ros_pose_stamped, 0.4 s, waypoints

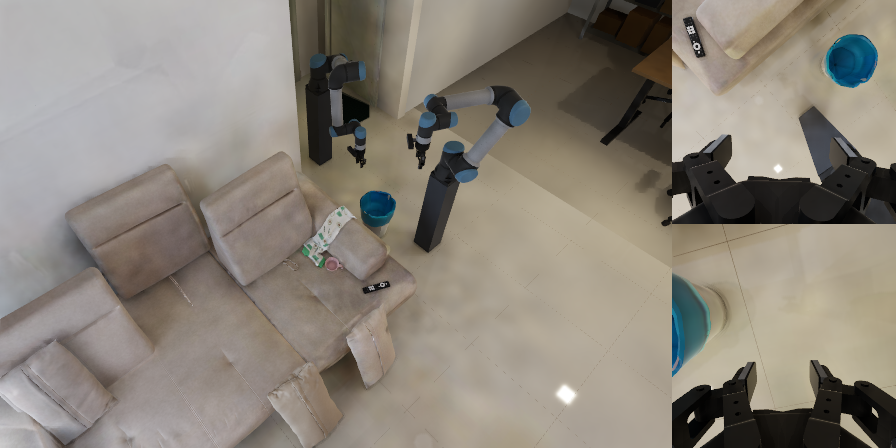R 120 -22 429, 1 4 -100, -21 -98 -4, 48. L 324 599 1023, -1 0 -100, -66 -75 0, 85. Camera 1811 1575 2677, -42 -46 -79, -74 67 1
right_pose: {position: {x: 0.1204, y: -0.0223, z: 0.4287}, orientation: {x: -0.994, y: 0.106, z: -0.002, w: 0.019}}
right_gripper: {position: 0.0481}
left_pose: {position: {x: 0.3243, y: 0.5992, z: 1.0227}, orientation: {x: 0.936, y: -0.352, z: -0.002, w: 0.002}}
left_gripper: {position: 0.0849}

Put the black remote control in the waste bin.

right_pose: {position: {x: 0.0788, y: -0.1269, z: 0.4857}, orientation: {x: -0.995, y: 0.101, z: 0.001, w: 0.000}}
right_gripper: {position: 0.0482}
